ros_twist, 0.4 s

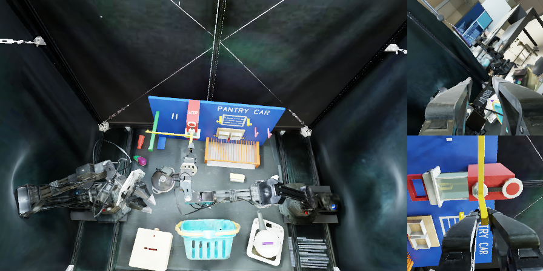R 172 78 335, 100 0 2, -2 -1 100, 7. L -91 204 421, -65 -75 11, -61 43 -66, 25. Camera -231 66 1244, 45 -4 -89, 1 -100 5

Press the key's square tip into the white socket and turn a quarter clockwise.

right_twist: {linear: {x: -0.004, y: 0.004, z: -0.005}, angular: {x: 0.70, y: -0.08, z: 0.02}}
right_gripper: {position: 0.000}
left_twist: {linear: {x: 0.000, y: 0.000, z: 0.000}, angular: {x: 0.00, y: 0.00, z: 0.00}}
left_gripper: {position: 0.026}
